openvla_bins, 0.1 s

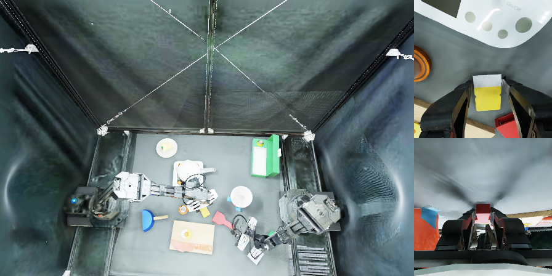R 120 431 1184, -65 -6 76, -53 75 -39, 22. L -24 342 1222, -6 43 90, 88 -41 25, 35. Camera 1263, 3 -43 -90

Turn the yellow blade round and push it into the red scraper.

128 128 128 128 128 128 0 126 129 127 128 117 106 0
